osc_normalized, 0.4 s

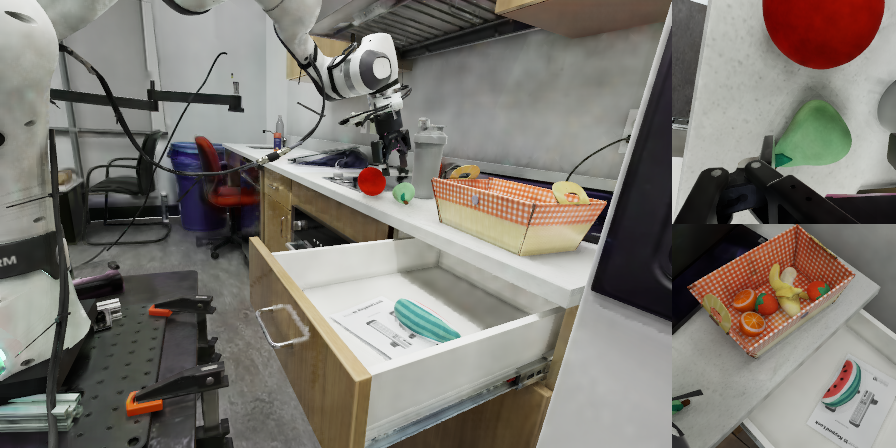R 733 346 288, 28 -1 -96, 89 37 26, 82. Camera 213 -466 396, 38 88 -28, 93 -38 6

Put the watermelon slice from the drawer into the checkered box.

[-0.321, -0.175, 0.189, 0.024, 0.019, -0.026, -1.00]
